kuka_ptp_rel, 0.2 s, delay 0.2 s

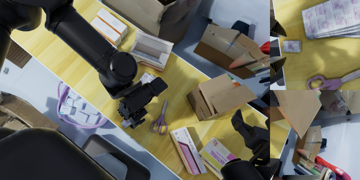R joints -2 -8 -14 -133 34 71 64, 477 -326 135, 77 24 -59, 29 -96 0, 94. L joints -96 25 -118 -118 174 15 68, 236 26 54, -20 5 -98, -29 -96 1, 41. Camera 177 -41 756, 23 15 -96, 54 -84 0

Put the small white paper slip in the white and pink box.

L: PTP_REL {A1 4.66, A2 0.92, A3 2.46, A4 1.66, A5 -2.93, A6 0.92, A7 2.27}
L: GRIP(42.3)
